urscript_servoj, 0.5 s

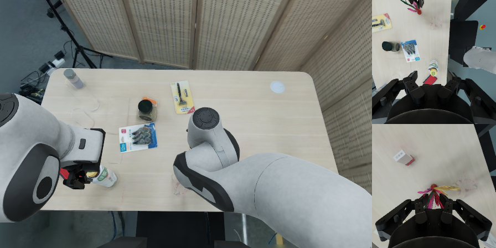R joints 3 10 20 -141 -7 151 103, 438 -53 84, 0 0 -100, -87 48 0, 36. L joints 0 -40 1 -152 1 111 44, 330 257 310, -1 0 -100, -100 -3 1, 85. Camera 224 -4 882, 38 0 -92, 4 -100 1
servoj([0.0536, 0.1821, 0.3540, -2.4665, -0.1264, 2.6308, 1.8044]) # right
rq_move(148) # right
servoj([0.0054, -0.7063, 0.0130, -2.6585, 0.0119, 1.9435, 0.7670]) # left
rq_move(0) # left

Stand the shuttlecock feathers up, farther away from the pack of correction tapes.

servoj([0.0567, 0.1714, 0.3531, -2.4735, -0.1159, 2.6291, 1.7971]) # right
rq_move(255) # right
